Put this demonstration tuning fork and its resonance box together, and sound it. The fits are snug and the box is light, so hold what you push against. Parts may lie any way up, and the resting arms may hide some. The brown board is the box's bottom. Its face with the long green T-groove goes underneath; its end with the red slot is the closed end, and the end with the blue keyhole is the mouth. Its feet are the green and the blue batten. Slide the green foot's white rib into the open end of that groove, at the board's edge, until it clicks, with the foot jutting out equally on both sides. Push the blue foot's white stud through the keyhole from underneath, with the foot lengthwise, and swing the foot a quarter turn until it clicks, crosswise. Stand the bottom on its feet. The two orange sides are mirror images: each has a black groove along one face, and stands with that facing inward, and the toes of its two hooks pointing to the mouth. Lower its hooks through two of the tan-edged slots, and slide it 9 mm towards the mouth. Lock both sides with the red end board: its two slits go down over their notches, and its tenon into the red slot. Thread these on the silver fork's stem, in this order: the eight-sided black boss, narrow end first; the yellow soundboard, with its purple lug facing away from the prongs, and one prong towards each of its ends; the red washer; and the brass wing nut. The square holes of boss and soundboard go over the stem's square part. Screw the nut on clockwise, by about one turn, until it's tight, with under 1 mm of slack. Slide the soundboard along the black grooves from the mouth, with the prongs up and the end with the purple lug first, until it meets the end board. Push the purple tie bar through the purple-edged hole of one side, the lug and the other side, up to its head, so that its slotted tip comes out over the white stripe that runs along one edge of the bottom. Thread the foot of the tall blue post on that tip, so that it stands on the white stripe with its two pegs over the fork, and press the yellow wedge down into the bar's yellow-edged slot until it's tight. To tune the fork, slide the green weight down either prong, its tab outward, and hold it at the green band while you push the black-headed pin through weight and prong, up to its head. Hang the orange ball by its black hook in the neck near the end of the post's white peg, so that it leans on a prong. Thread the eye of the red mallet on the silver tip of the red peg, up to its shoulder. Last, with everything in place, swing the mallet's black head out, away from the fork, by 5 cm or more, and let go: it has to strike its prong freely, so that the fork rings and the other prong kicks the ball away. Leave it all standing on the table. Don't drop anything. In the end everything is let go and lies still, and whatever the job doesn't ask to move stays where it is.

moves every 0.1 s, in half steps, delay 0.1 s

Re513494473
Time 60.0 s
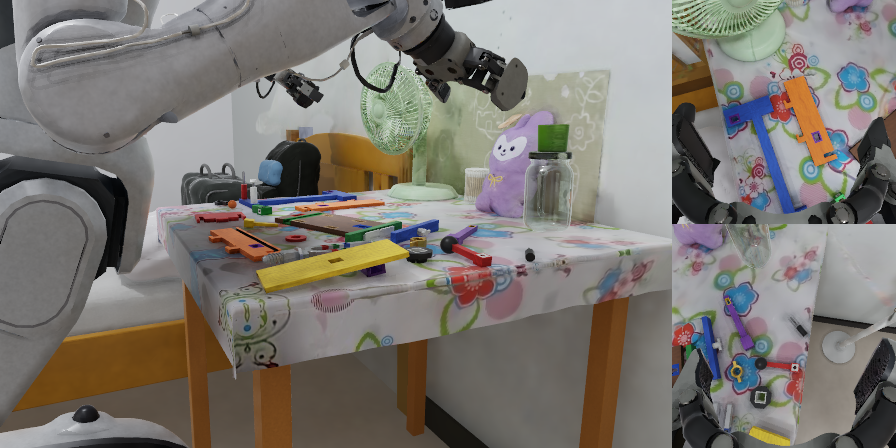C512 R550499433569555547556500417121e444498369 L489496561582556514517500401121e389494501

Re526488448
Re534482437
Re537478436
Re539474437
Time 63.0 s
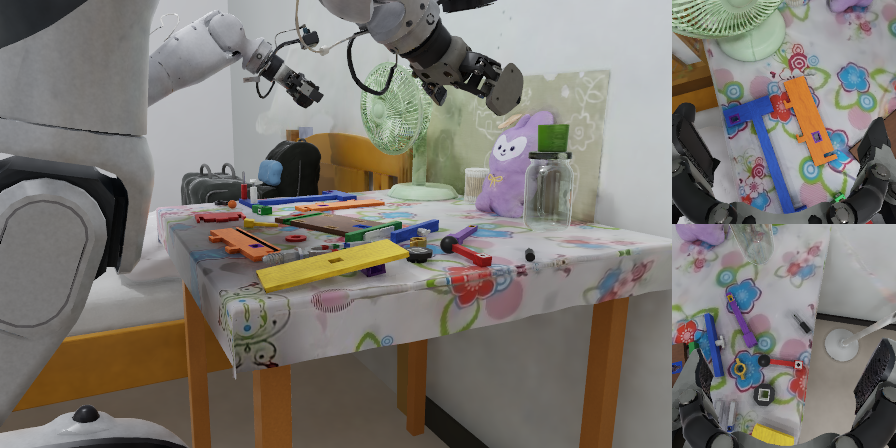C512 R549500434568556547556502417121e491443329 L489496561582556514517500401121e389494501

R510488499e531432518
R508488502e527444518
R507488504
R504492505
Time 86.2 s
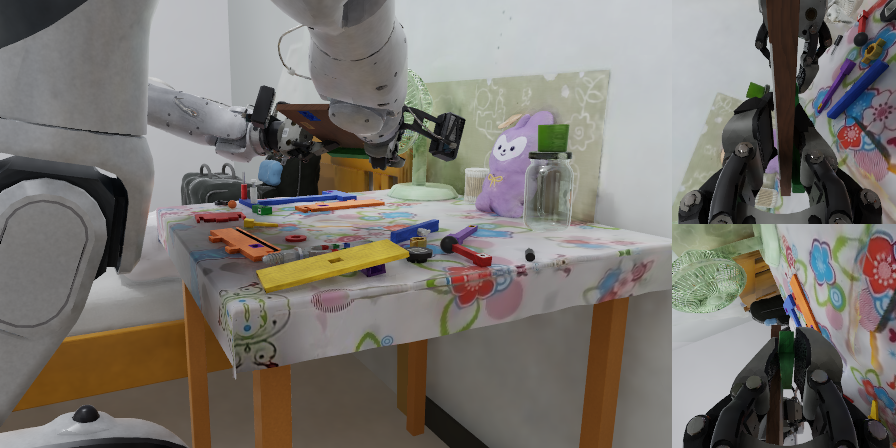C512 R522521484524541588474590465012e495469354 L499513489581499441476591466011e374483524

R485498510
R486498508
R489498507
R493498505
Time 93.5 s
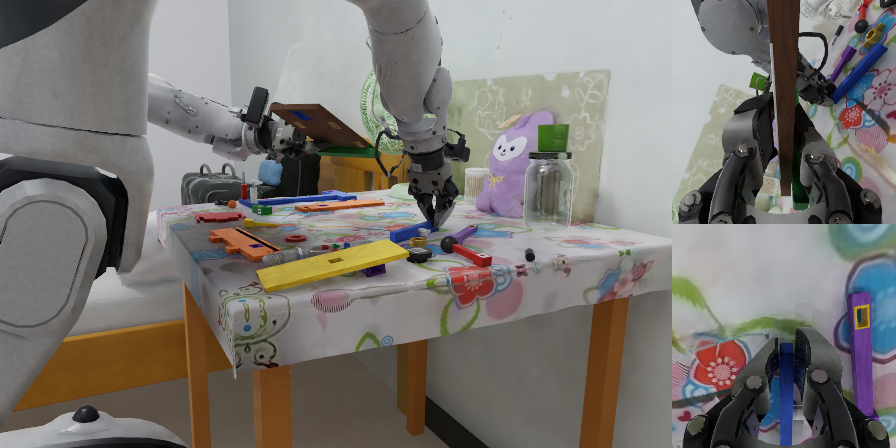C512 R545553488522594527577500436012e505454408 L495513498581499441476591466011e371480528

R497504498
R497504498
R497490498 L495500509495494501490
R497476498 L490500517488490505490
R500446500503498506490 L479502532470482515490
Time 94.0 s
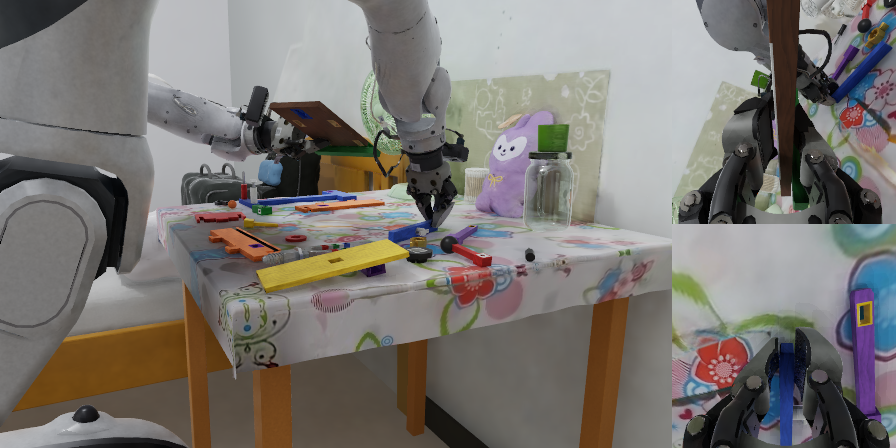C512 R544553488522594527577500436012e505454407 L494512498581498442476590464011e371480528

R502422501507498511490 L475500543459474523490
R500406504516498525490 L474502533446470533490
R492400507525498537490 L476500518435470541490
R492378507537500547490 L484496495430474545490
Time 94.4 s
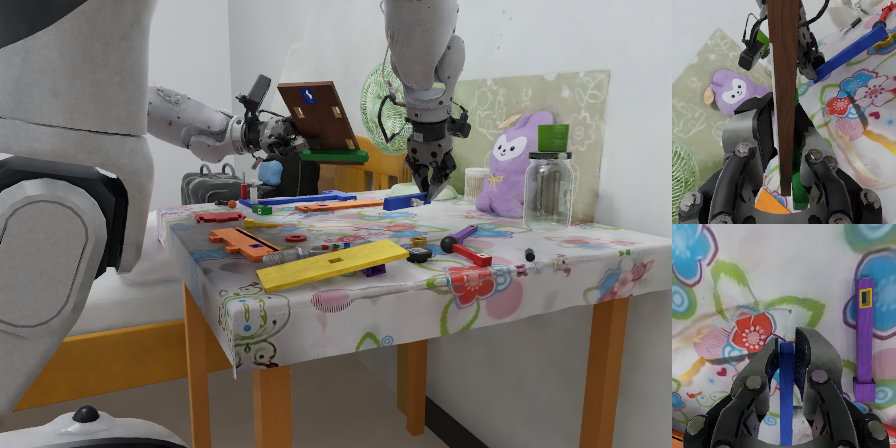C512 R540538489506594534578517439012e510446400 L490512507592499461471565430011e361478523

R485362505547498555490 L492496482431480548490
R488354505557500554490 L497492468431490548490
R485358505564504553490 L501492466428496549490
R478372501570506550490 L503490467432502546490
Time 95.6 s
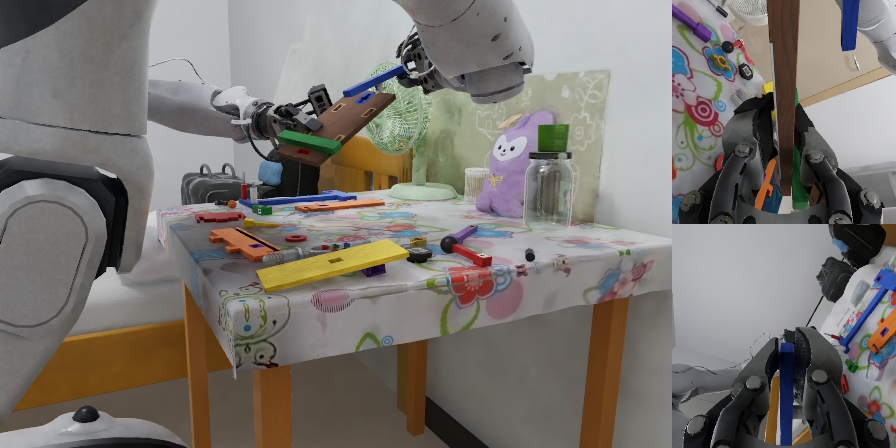C512 R528482494466494594531593517012e507460373 L491510484570512430469416455011e371485519

R502504504 L526498434472512505490
L516498465486506501490
L507500483
R499496502 L503500495
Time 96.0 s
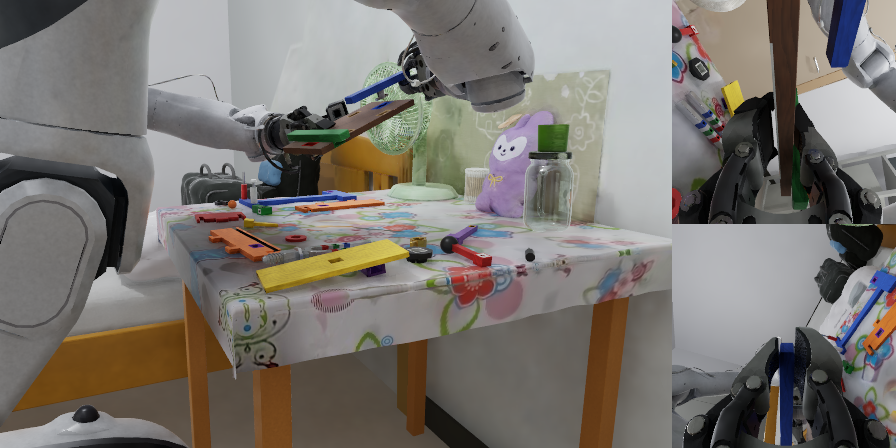C512 R529484495467494594531593517012e506462374 L496509470563497422470407479011e382489515

R499496502 L500498496
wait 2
R499498497
R499500495503500499490
R500502493505502499490
R501504491
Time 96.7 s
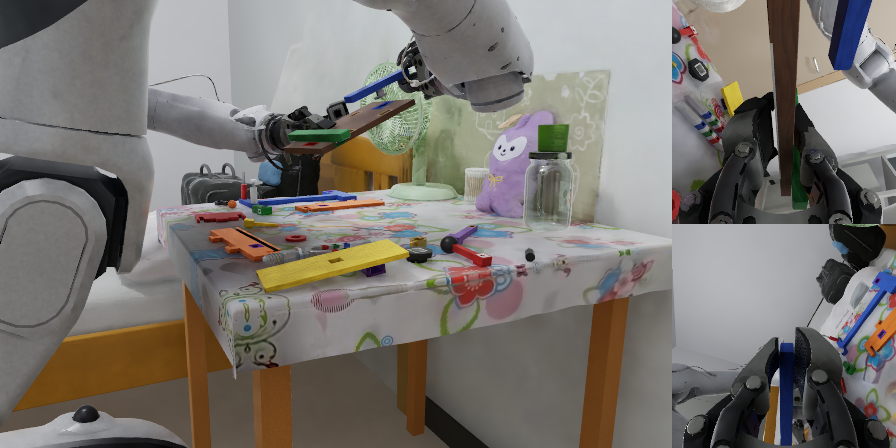C512 R529484495467492594532593519012e506462374 L497509470563497422470407480011e382489515

R501504494
R503502495
R505508499
R507512500
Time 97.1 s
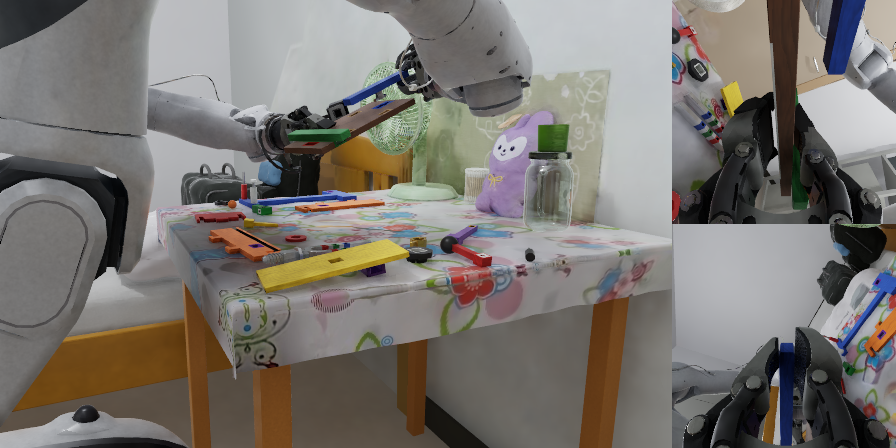C512 R528484494467492594532593519012e505463374 L497509470563497422469407480011e382489515

R503512502
R501508503
R502508501
R502508501
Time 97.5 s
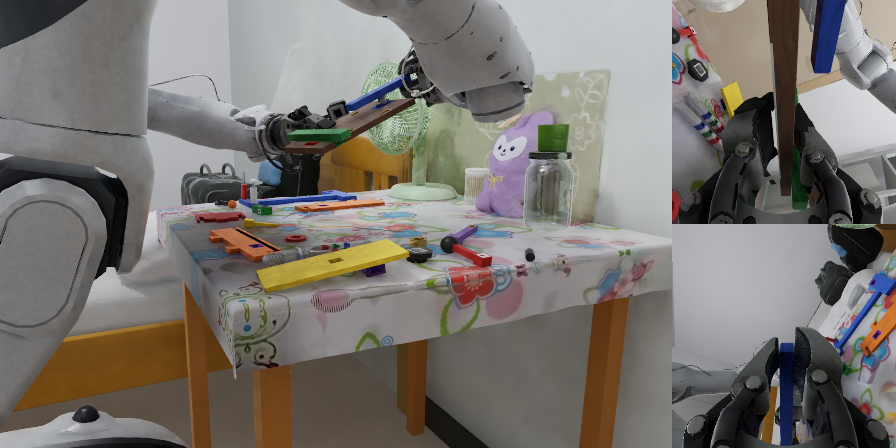C512 R529487494468492594532593519012e505464375 L497509470563497422469407480011e382489515

R503508502e493514505
R503506502e491514504
R503506502
R502508501
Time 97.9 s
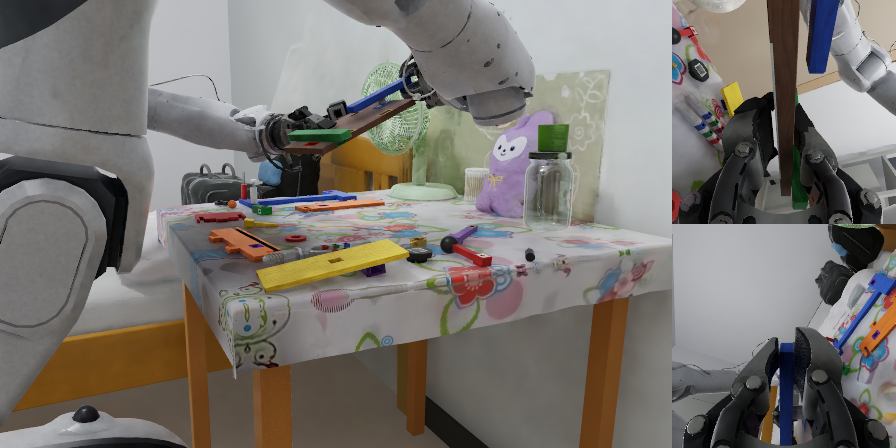C512 R530487494467491594532593520012e504465376 L497509470563497422470407480011e382489515

R502506501
R503506499
R503504499
R503504499
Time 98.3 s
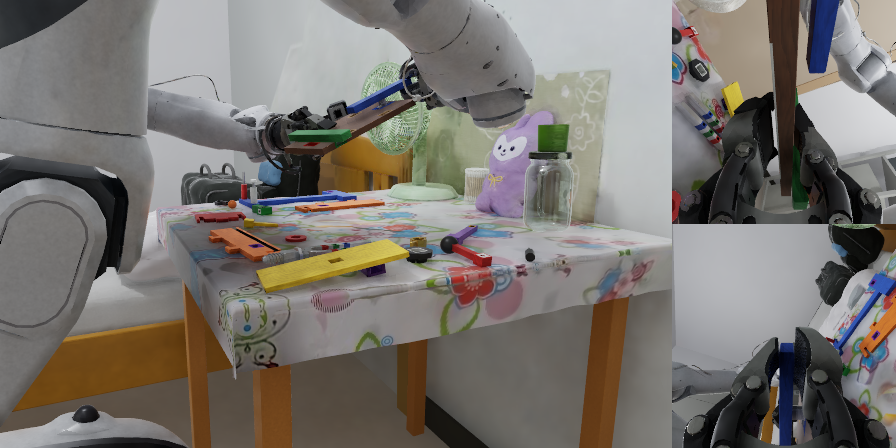C512 R530488494468491594532593520012e504466377 L497509470563497422470407480011e382489515

R503504499
R503504499
R503504499
R503504499
R501504498
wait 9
R500500500503502499490
hold
R500502500504502498490
R500502500 L501504503
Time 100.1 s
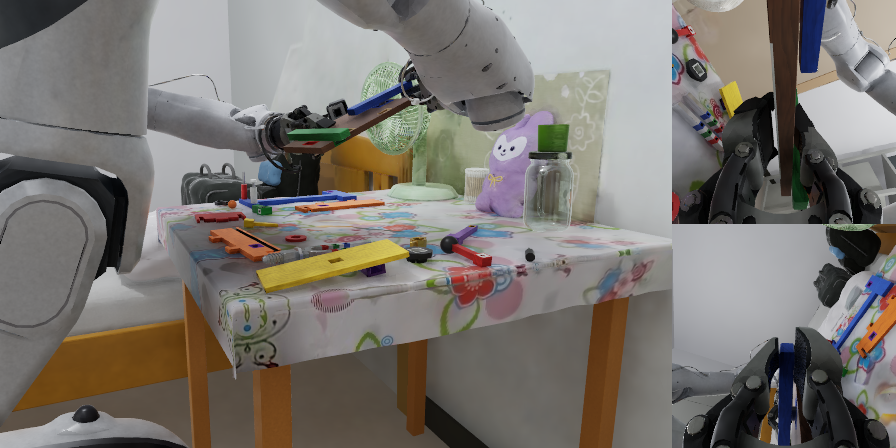C512 R530489494469491595533592520012e504466377 L497509470562496422469407480011e382489515

R502506501 L501504503
R502506504 L502504504
R501504503 L502502504
hold
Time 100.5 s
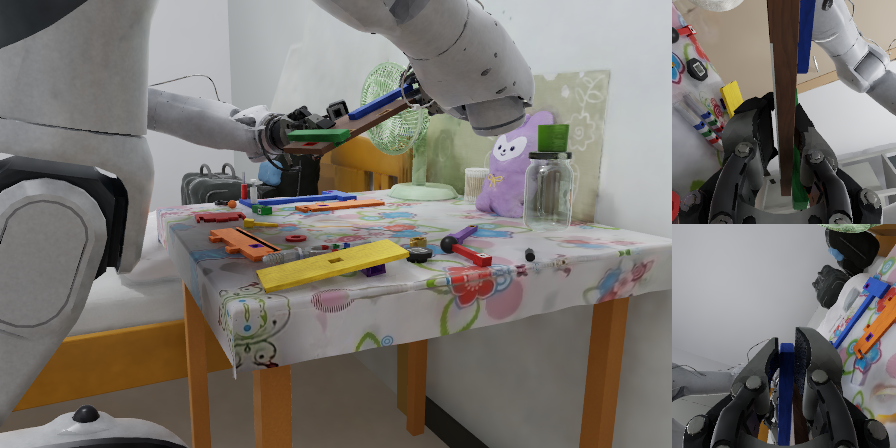C512 R531490494469491595534592520012e503467377 L497509470562497422469407480011e382489515

Re494510503
Re494510503
hold
hold
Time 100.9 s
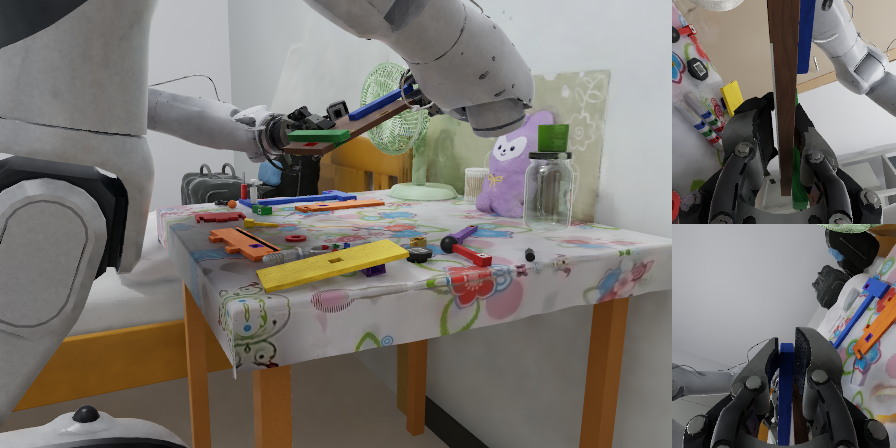C512 R531490494469491595534592520012e503468378 L497509470562497422469407480011e382489515

hold
hold
R499498502500500500514
R499500502500500500511
R499498502500500500508
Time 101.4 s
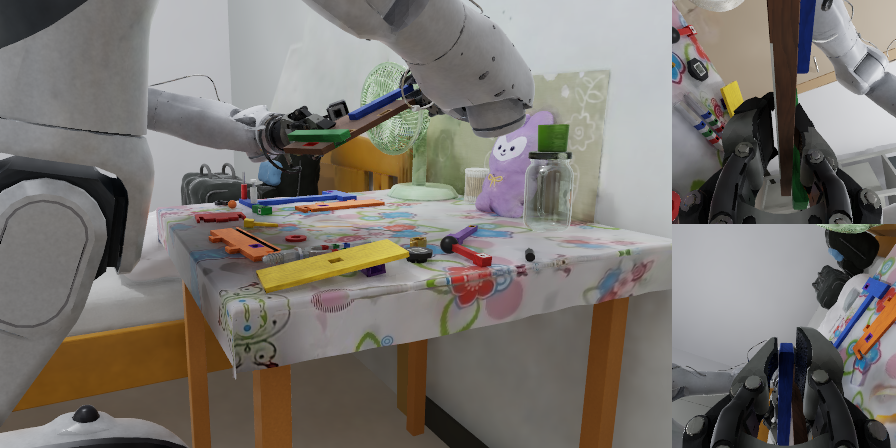C512 R531491494469491595534592520017e503468378 L497509470562497422469407480011e382489515

R500496500
R514494483
R529492466
R532488465494506494516 L502506504505500503490
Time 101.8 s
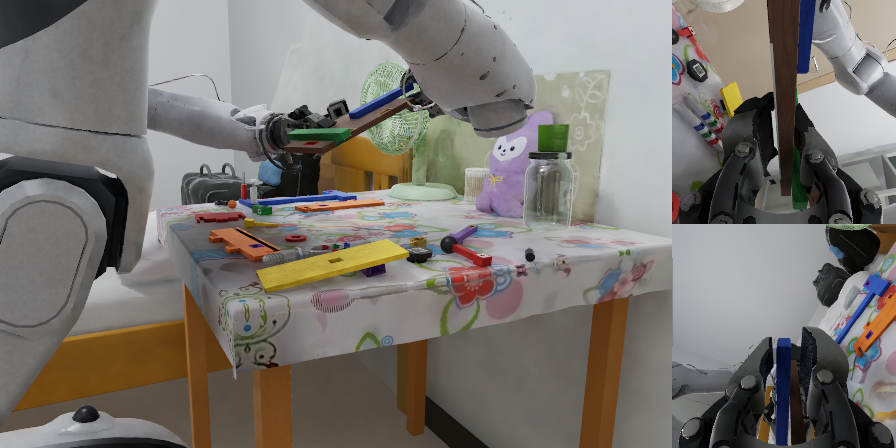C512 R532491492468491594533592520022e503467376 L497509470562496422469407480011e382489515

R518484476487508490516 L506506506510500503490
R498476480472510484510 L517508519527498509490
R489472480459516479500 L526512531545498514490
R482470476452518472500 L533508542558500515490
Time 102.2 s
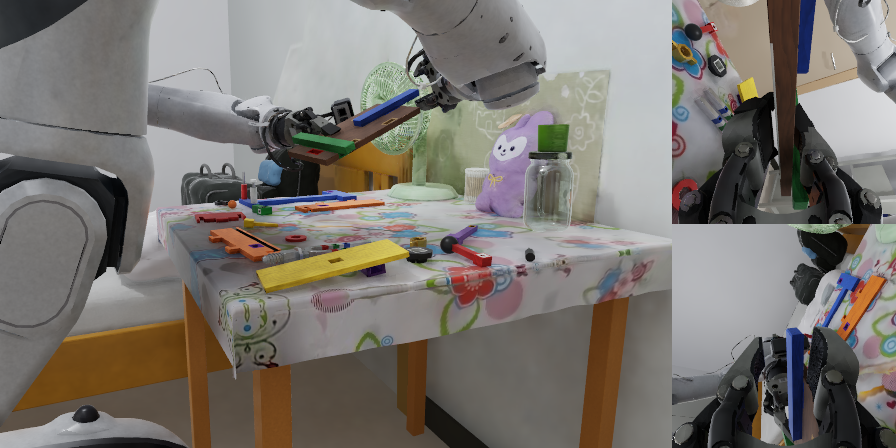C512 R535490488476510597541591501037e504462366 L499512472563512423476409466011e383488518

R478480474445520468500e505440431 L538510545563500518490
R474496473442520469500 L531504534550500513490
R474508478446520469500 L524500523537500508490
R477518484455514474500 L510504510520502505490
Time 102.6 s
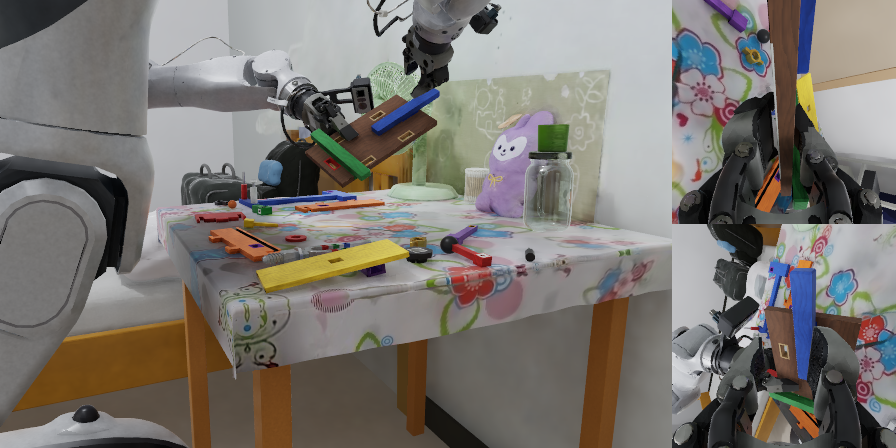C512 R532491482499553585554572456037e506451355 L506514481561547436487426434011e389485526

R477520491465510480500 L503498502506502501490
R486522508479506488500
R489522524490502494500
R497518521
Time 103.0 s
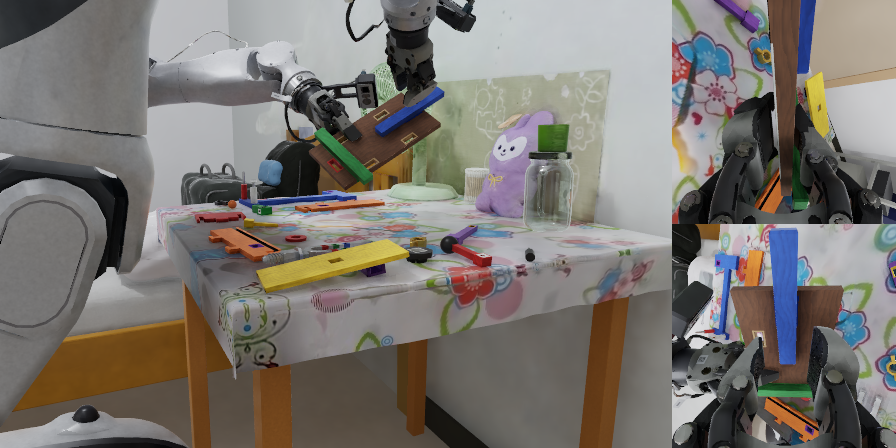C512 R529496481513570570558553437037e508448358 L507514482560551438487430430011e391484527

R497508517
R500502507
hold
hold
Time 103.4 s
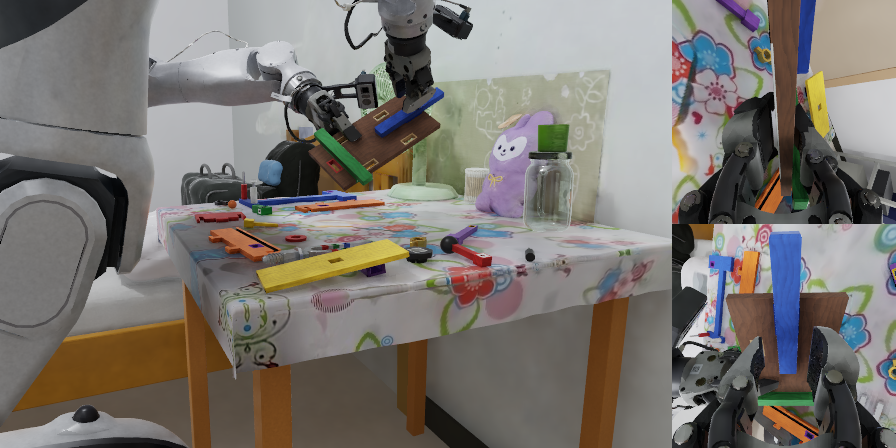C512 R529498483513571569558551436037e509449361 L507514482559551438487430430011e391484527

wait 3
R500506507
R503514515502500501500
R503520518
R502520517
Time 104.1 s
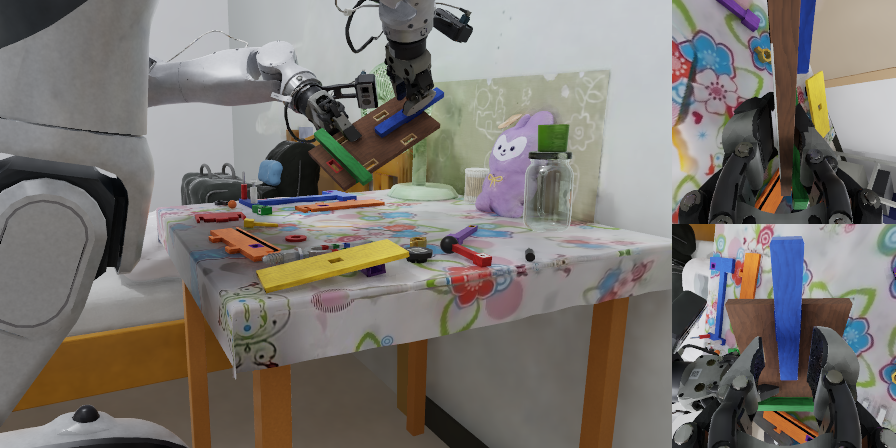C512 R530500485513570570558552437037e509450363 L507514482559551438487430430011e391484527

R500512512
R499506506
R501504503500500500472
R501502503500500500472
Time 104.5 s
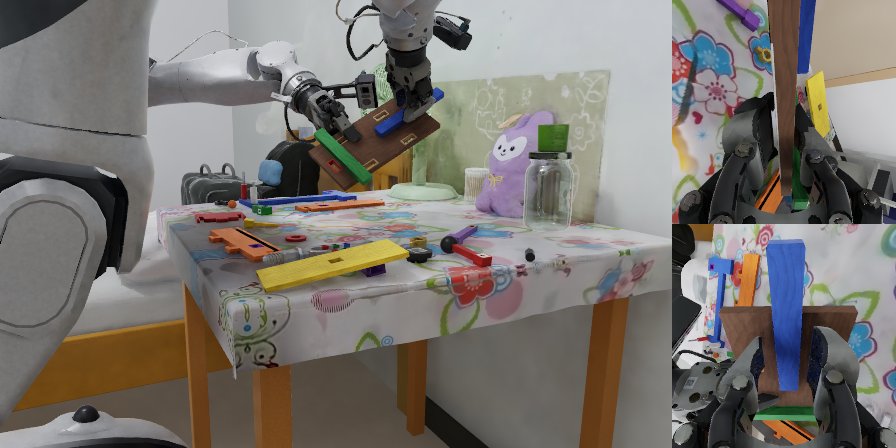C512 R530502487513570570558552437032e509451365 L507514482559551438487430430011e391484527

R499500502500500500482
R500500500500500500490
R500500500500500500490
R500500500500500500490
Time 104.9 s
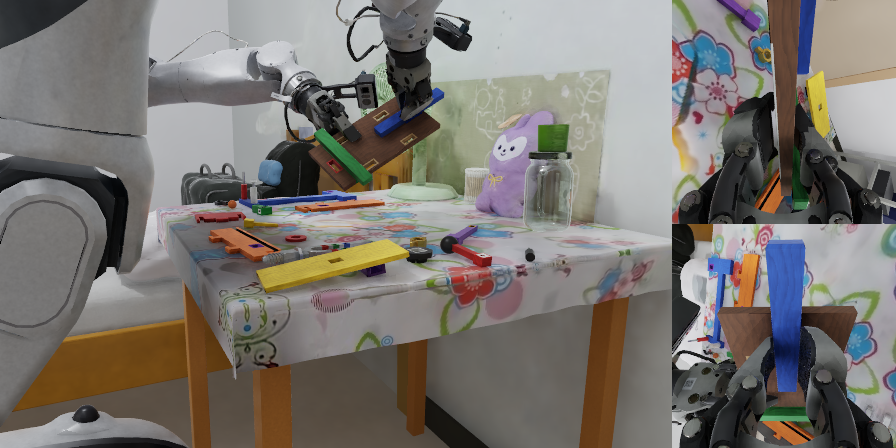C512 R530502487513570570557552437019e509451365 L507514482559551438488430430011e391484527

R499500502500492496490
R499502502500486488490
R500500500496472475490
R500500500493462461490
R499498497492458458490
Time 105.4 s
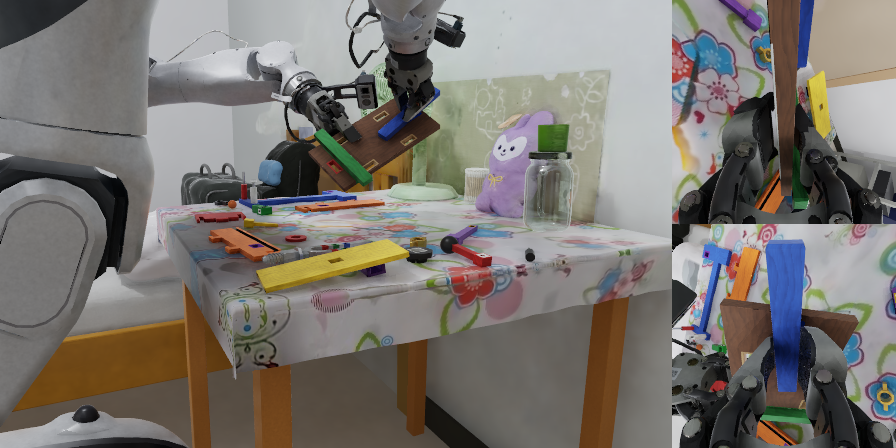C512 R530503488512569571573542446019e510448365 L507515482559552438488430430011e391484527

R499496497492458458490
R499498497490458457490
R501498498490458457490
R500498500492458458490
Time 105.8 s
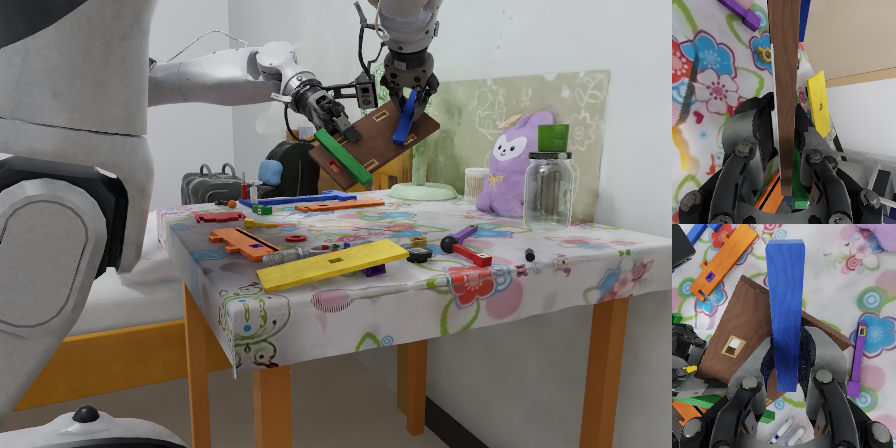C512 R530502488512570571595512472019e512443366 L507515482559551438488430430011e391484527

R500498500492458458490
R500498500492458458490
R500498500493458457490
R500498500491458456490
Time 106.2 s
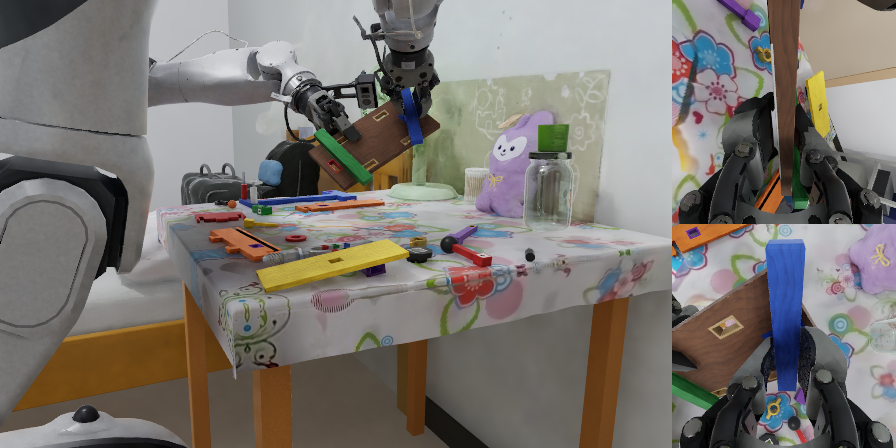C512 R530502488512570570599485499019e513438367 L507514482559551438487430430011e391484527

R500498500490458457490
R499498502493462464490
R499498502495468469490
R499498502497482482490
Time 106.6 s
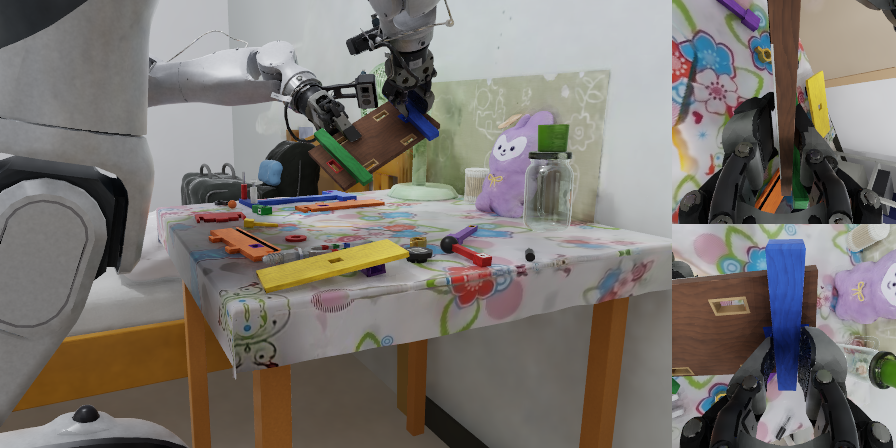C512 R530502488512571570583455531019e514434368 L507514482559551438487430430011e391484527

R499498502499494495490
hold
hold
hold
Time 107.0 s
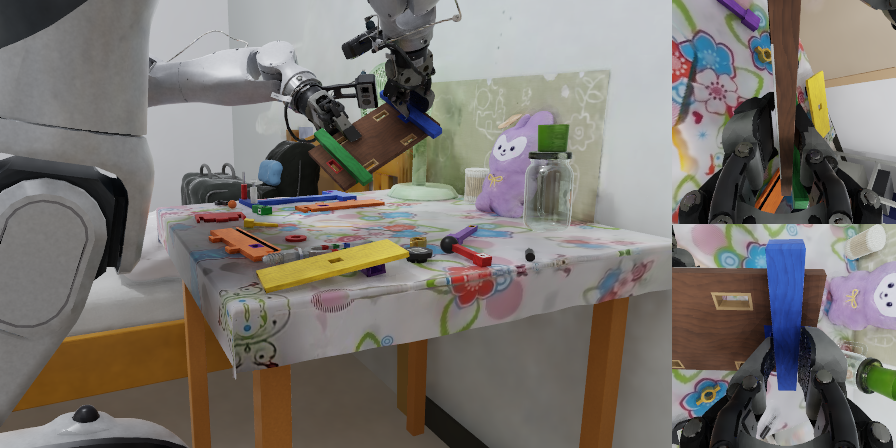C512 R530502488512571570579451536019e514433368 L507514482559551438487430430011e391484527

hold
R500500500501500498514
R500500500500500500511
R500500500500500500508
R501498498
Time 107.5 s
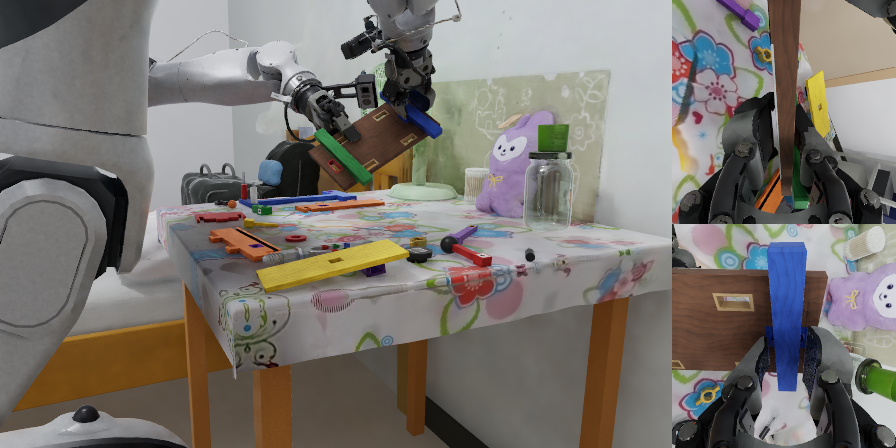C512 R529502488512571570579450537029e514433368 L507514482559551438487430430011e391484527

R498484483
R496470467502502501500
R496482467516512509481 L496494507499498502490
R493498473526520515481 L492486514
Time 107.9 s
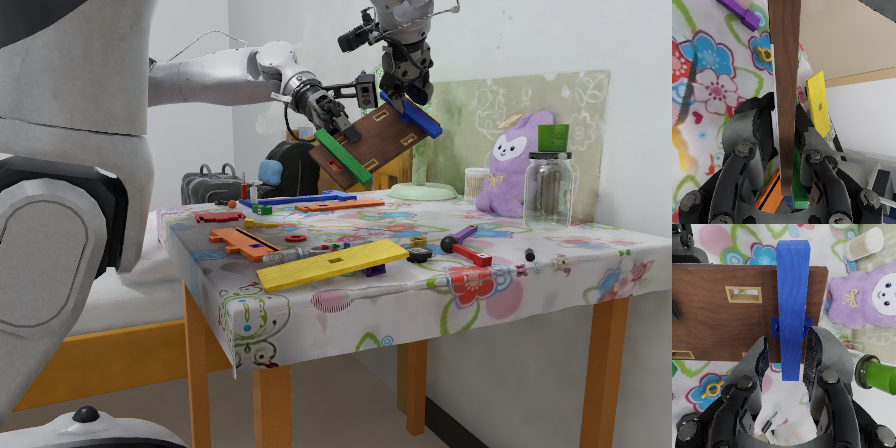C512 R528498485512569572580450534026e513433364 L507514482559551438488430430011e391484528

R479526465538530526488 L484464535493494505490
R473534463552538534500 L479446552488490509490
R466548455558542540500 L472424576482482515490
R464552451560544544500 L463408587475476523490
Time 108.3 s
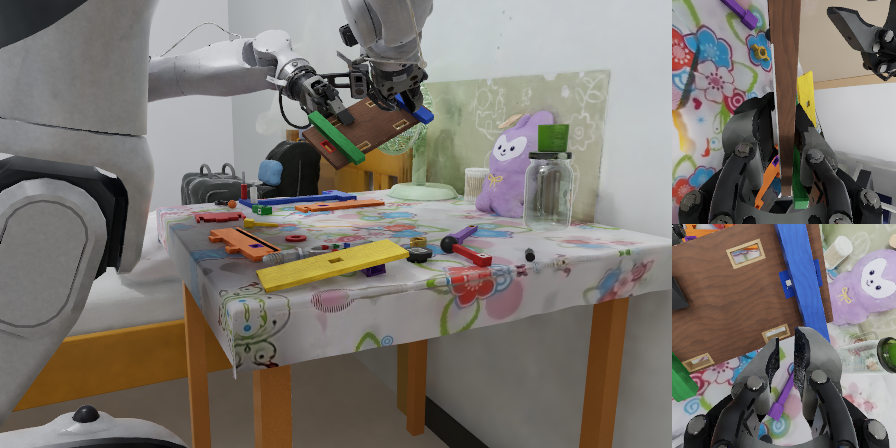C512 R525499481518548586590457505011e508440353 L504507487559550437493425434011e388483530

R460556449560544544500 L470422575460466533490
R459558451560546544500 L480442558448456542490
R460560454560544544500 L487472530442454548490
R457558459560542544500 L497484512443454546490e498538439
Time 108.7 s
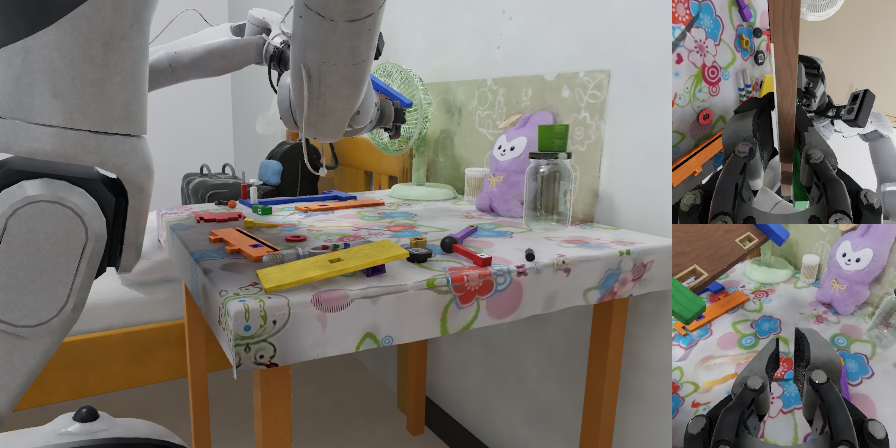C512 R519506471541508591591499459011e497460347 L498491502563547438533412467011e382481531

R463552465551538539500 L503496499450458538490e506540430
R465546473543532534500 L505498496456464532490
R486530492529522521500e464550530 L504508489467474525490
R501520510517514514500e484532532 L506518485476480518490
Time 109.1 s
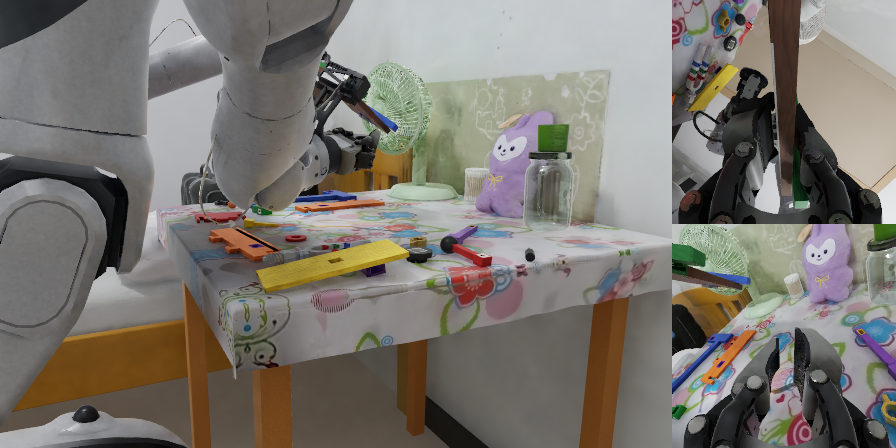C512 R513514464563490577574538444011e486477351 L499490502568544442560421511011e382487521

R512504519508506507500 L513554457474480524490
R515500518 L526578432467476529490e506520462
R513500510 L528584419472482525490e514526448
R508500502 L530578425481488517490
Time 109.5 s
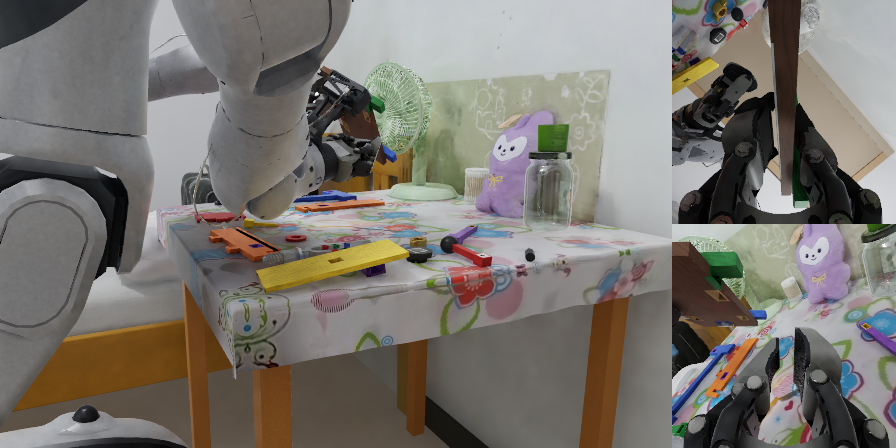C512 R515515467567488574570545444011e484480355 L503501494571544445568436536011e381487520

L522556446488492509490
L513540461492496507490
L506520482e502498508
L501506494e499494518
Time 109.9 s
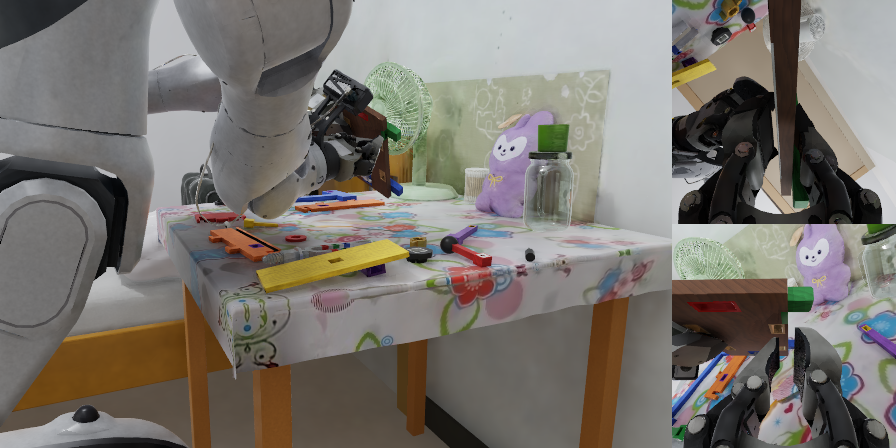C512 R515515467567488574570545444011e484480355 L507510484571544445570444545011e383491512

hold
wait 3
R502500504
R505502507
R507500511
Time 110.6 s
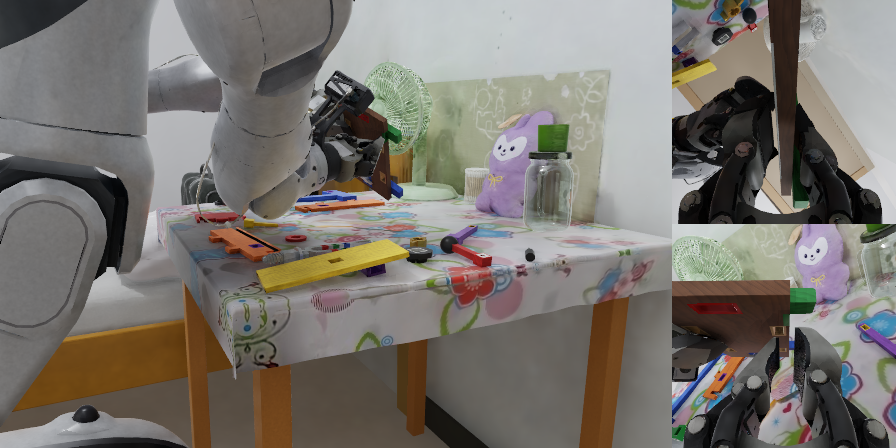C512 R516516468567489574570544444011e484480356 L507511484571544445570444545011e383490514

R508500514503500499500
R506500510
R503498506
R503496506
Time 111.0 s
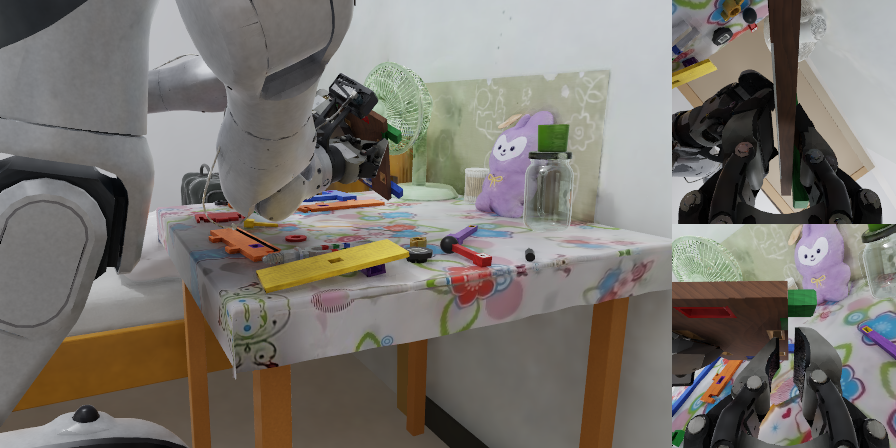C512 R517516469567488573570545444011e484481357 L507511483571544445570444545011e383490514

R506496510
R506498510
R506496510
R507496508
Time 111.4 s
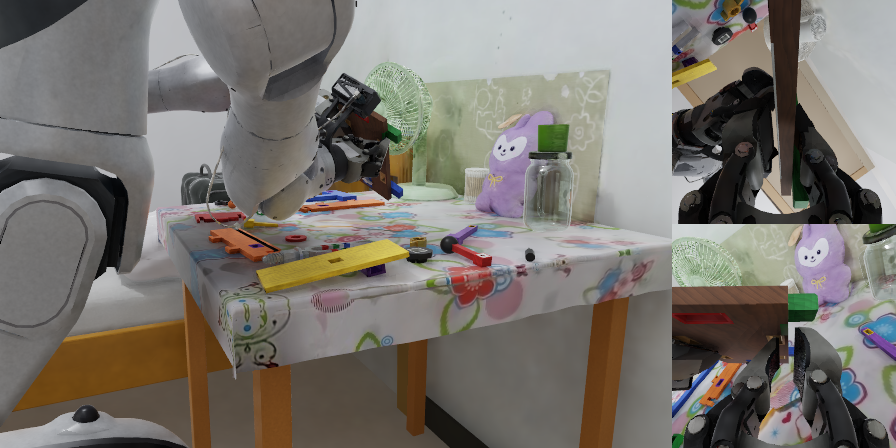C512 R518516471567488573570545444011e485481358 L507511483571544445570444545011e383490514

R505496507
R503496506501500498489
R501496505500500500489
R502498501500500500495
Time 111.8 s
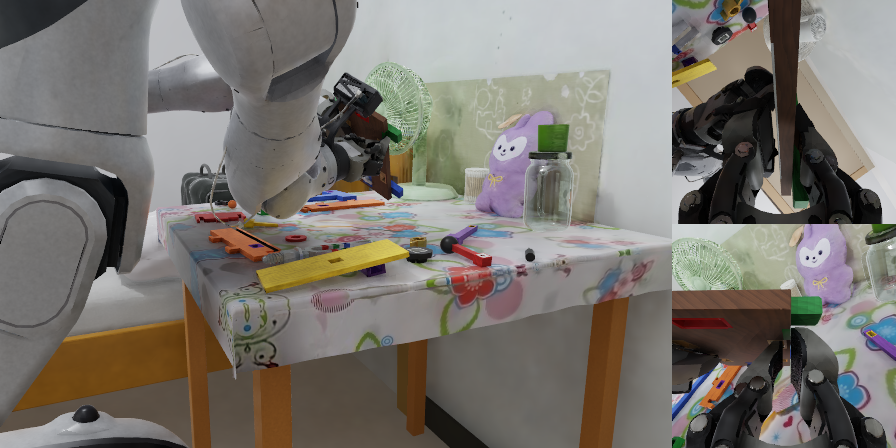C512 R519516472567488574570545444006e485481359 L508511484571544445570444545011e383490514

R502498501500500500495
R502498501501500498495
hold
hold
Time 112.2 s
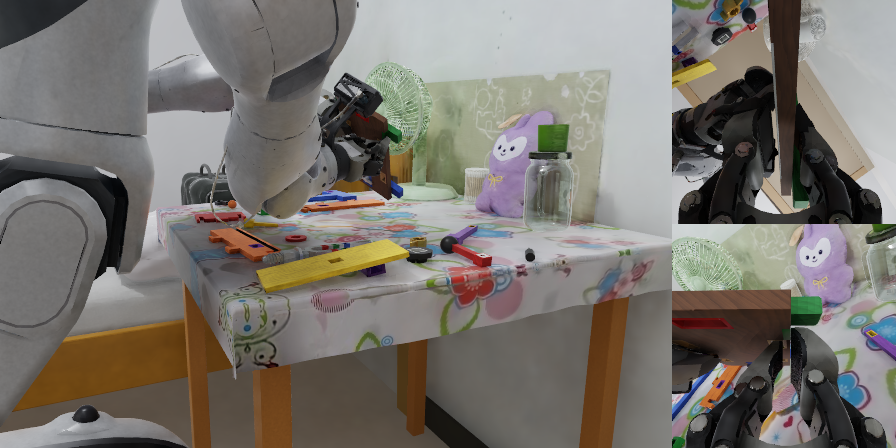C512 R519516472567488574570545444006e485481359 L508511484571544445570444545011e383490514

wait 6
L499502497500500500514
L499502497500500500511
L498500499500500500508e496488528
L500500504e496484539
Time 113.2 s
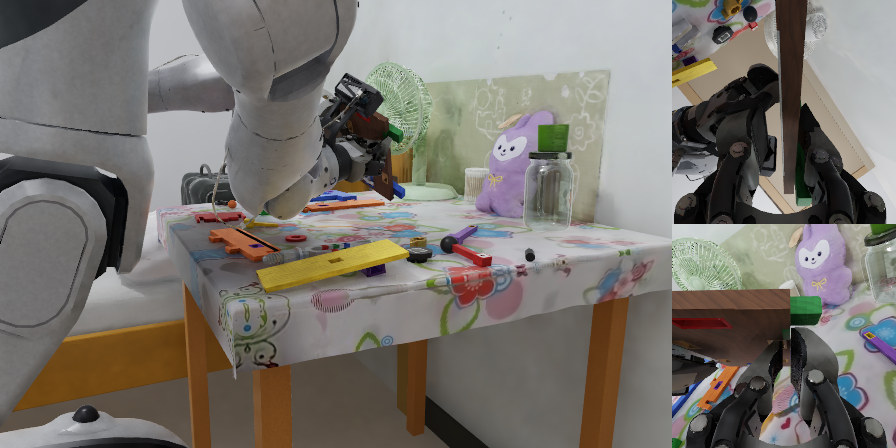C512 R519516472567488573570544444006e485481359 L507511483571544444570445545020e383489515

L481492521
L466480531
L457476542
L454474543e452458555
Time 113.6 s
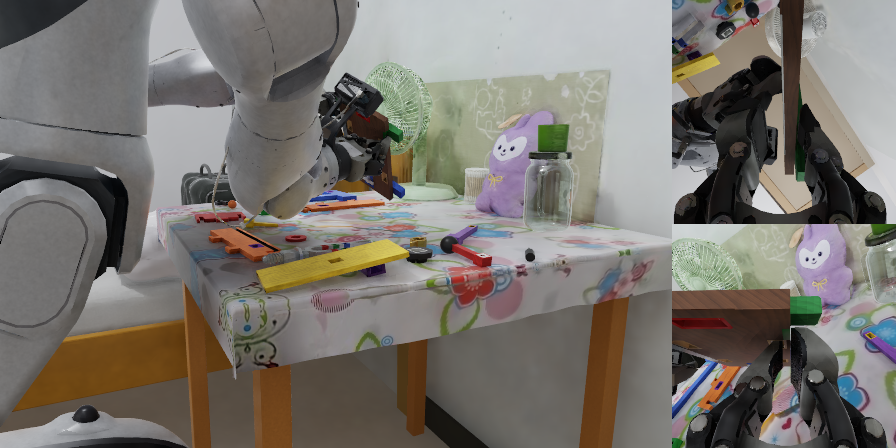C512 R519516472567487573570544444006e485481359 L504509485570544444570444545021e380487520

R497504501502504513495 L471484530e467458557
R495508501504506525495 L487500515
R487516506509510544495 L498502503
R483522509513514561495 L501500505e499482525
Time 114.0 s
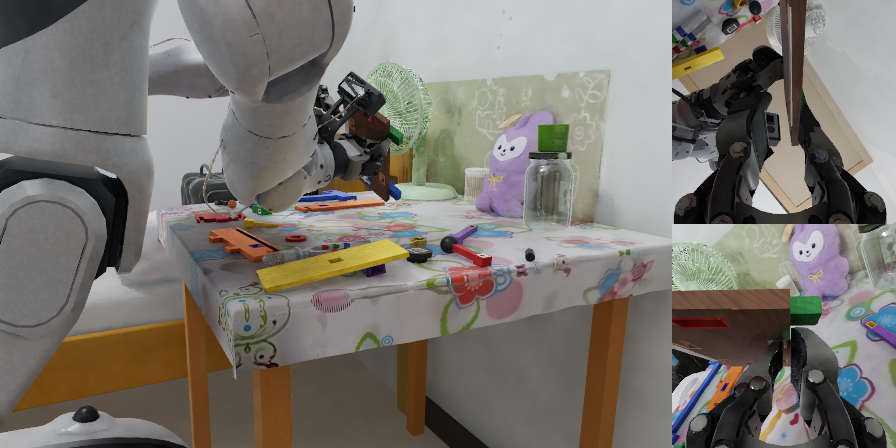C512 R519516472569492572564551443006e484482359 L497505490570544444570445545021e373481528

R477524512520518574495 L501500505e500478532
R476526514524520579495 L500504504
R475526516527522581495
R476526514529526582495 L502500504
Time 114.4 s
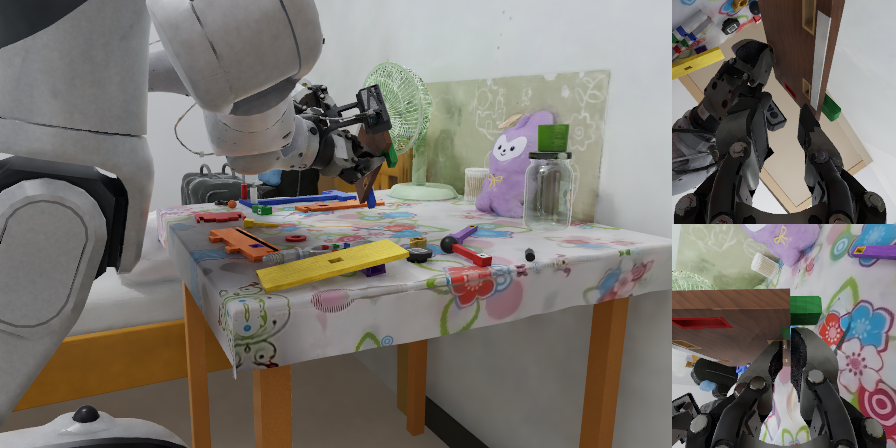C512 R516523473575522562522581445006e479486359 L497505490570544444570445545021e373478532

R475524516530528580495 L503498506e502484520
R475524516531530578495 L503498506e502482524
R475524516529532577495
R476524514529536577495
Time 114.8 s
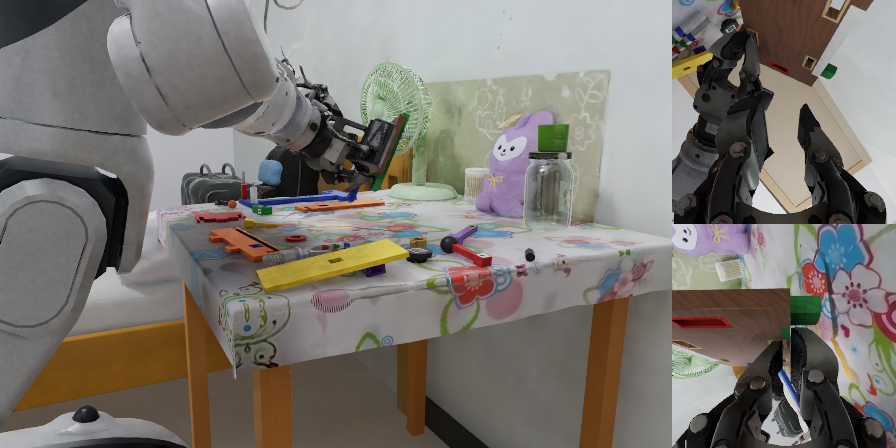C512 R510531476563556555454583469006e469491362 L497505491571544445570444545021e374476535

R478524515528540576495
R478528515526542575495e458520540
R477528517521544575495e462518550 Le502488513
R478528515515544574495 Le503488515
